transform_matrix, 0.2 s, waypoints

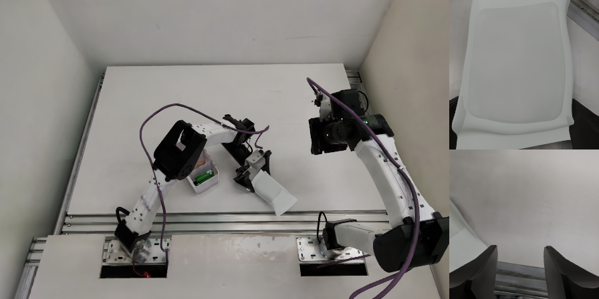R 253 -263 202, 48 9 -87, 17 -99 -1, 38. L 222 -99 22, -67 -64 -38, -70 71 2, 78. Camera -175 21 939, 50 0 -86, -1 -100 -1
right matrix: 0.860 0.167 0.483 0.253 0.139 -0.986 0.094 -0.263 0.491 -0.014 -0.871 0.202; gripper: 0.038
left matrix: -0.258 -0.700 -0.666 0.222 -0.278 0.714 -0.643 -0.099 0.925 0.019 -0.379 0.022; gripper: 0.078

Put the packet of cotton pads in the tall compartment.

right matrix: 0.860 0.167 0.483 0.253 0.139 -0.986 0.094 -0.263 0.492 -0.014 -0.871 0.202
left matrix: -0.256 -0.705 -0.661 0.223 -0.280 0.709 -0.648 -0.098 0.925 0.019 -0.379 0.022; gripper: 0.069
